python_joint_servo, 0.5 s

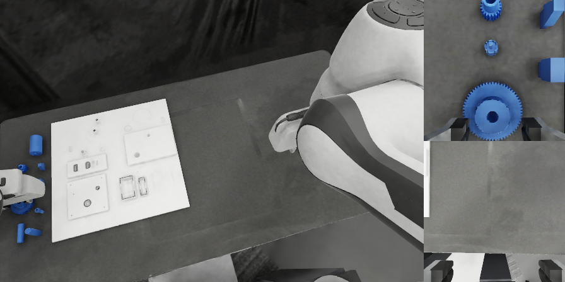R joints 1 -37 -1 -158 -1 119 46, 325 -249 316, -4 -1 -100, -1 -100 1, 77. L joints 24 33 1 -125 -1 158 74, 494 481 35, -1 0 -100, -5 -100 0, 46. Camera 167 8 790, 41 -12 -90, -30 -95 -1
right.servo_j([0.012, -0.652, -0.009, -2.763, -0.014, 2.074, 0.803])
right.gripper.move(0.077)
left.servo_j([0.422, 0.581, 0.012, -2.183, -0.019, 2.751, 1.285])
left.gripper.move(0.046)

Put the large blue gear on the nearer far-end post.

right.gripper.move(0.078)
left.servo_j([0.422, 0.617, 0.010, -2.161, -0.020, 2.779, 1.285])
